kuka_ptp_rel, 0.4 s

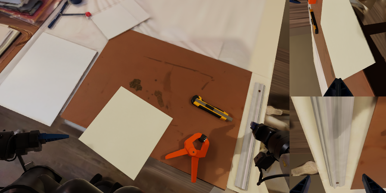R joints -104 -82 94 -94 89 -50 -58, 554 -270 75, 55 11 -83, -16 99 2, 63. L joints 74 37 50 -126 -29 -73 103, 133 320 72, 66 -67 -34, -21 27 -94, 0. Camera 165 18 744, 35 20 -92, 54 -84 2

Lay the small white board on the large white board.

R: GRIP(63.7)
L: PTP_REL {A1 -3.77, A2 -7.54, A3 -21.31, A4 9.17, A5 6.36, A6 1.00, A7 20.52}
